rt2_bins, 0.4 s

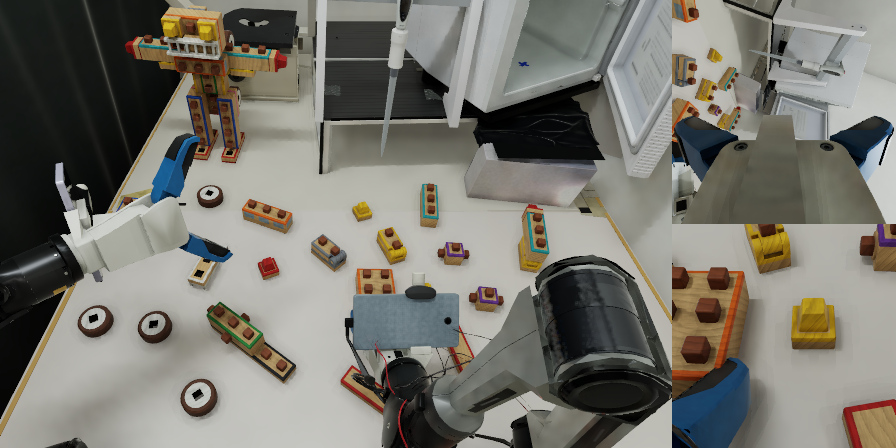R 264 -131 21, 86 3 -51, 1 -100 -3, 59. L 313 109 252, 69 -72 -10, 29 15 94, 90. Camera -136 -16 705, 66 -5 -75, -3 -100 5

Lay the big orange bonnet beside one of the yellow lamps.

0 128 129 126 128 127 128 222 128 128 128 128 128 128 94
